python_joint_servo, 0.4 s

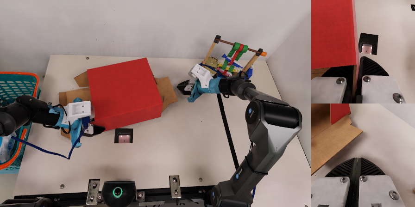R joints -14 117 -70 66 50 -113, 450 -208 29, 39 63 -67, 83 -56 -4, 0. L joints -2 90 -42 -56 56 119, 253 116 66, 7 -69 -72, -99 -11 1, 4. Camera 2 -1 711, 47 -12 -88, -5 -99 10
right.servo_j([-0.237, 2.045, -1.218, 1.150, 0.879, -1.972])
right.gripper.move(0.000)
left.servo_j([-0.037, 1.569, -0.732, -0.975, 0.980, 2.077])
left.gripper.move(0.004)

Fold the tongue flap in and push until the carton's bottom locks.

right.servo_j([-0.227, 2.046, -1.215, 1.157, 0.871, -1.968])
left.servo_j([-0.036, 1.568, -0.732, -0.973, 0.977, 2.065])
left.gripper.move(0.000)
